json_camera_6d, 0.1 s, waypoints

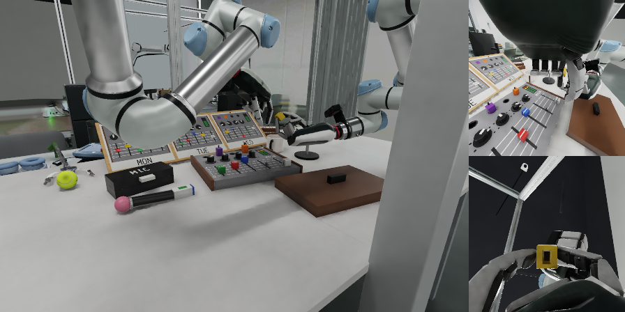R 176 -151 972, -69 -71 16, -72 67 -18, 23, tips 25 109 203, 29 145 205, 11 102 144, -14 105 142, -31 108 141. L 106 -121 913, 23 97 12, 49 -22 84, 46, tips -31 93 214, -33 151 214, -14 98 148, 10 103 143, 26 109 141. Camera 398, 0 -95 -31
{"right": {"position": [0.176, -0.151, 0.972], "rotation": [-0.021, 0.236, 0.972, -0.722, 0.669, -0.178], "gripper": 0.023, "thumb": [0.025, 0.109, 0.203], "index": [0.029, 0.145, 0.205], "middle": [0.011, 0.102, 0.144], "ring": [-0.014, 0.105, 0.142], "little": [-0.031, 0.108, 0.141]}, "left": {"position": [0.106, -0.121, 0.913], "rotation": [-0.841, 0.132, 0.525, 0.491, -0.222, 0.843], "gripper": 0.046, "thumb": [-0.031, 0.093, 0.214], "index": [-0.033, 0.151, 0.214], "middle": [-0.014, 0.098, 0.148], "ring": [0.010, 0.103, 0.143], "little": [0.026, 0.109, 0.141]}}

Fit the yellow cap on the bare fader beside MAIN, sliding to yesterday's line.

{"right": {"position": [0.175, -0.151, 0.972], "rotation": [-0.022, 0.228, 0.973, -0.718, 0.674, -0.174], "gripper": 0.000, "thumb": [0.026, 0.108, 0.204], "index": [0.029, 0.145, 0.204], "middle": [0.011, 0.102, 0.144], "ring": [-0.014, 0.105, 0.142], "little": [-0.031, 0.108, 0.141]}, "left": {"position": [0.121, -0.189, 0.919], "rotation": [-0.897, 0.373, 0.236, 0.155, -0.234, 0.960], "gripper": 0.051, "thumb": [-0.031, 0.093, 0.213], "index": [-0.033, 0.149, 0.214], "middle": [-0.014, 0.098, 0.148], "ring": [0.010, 0.103, 0.143], "little": [0.026, 0.109, 0.141]}}
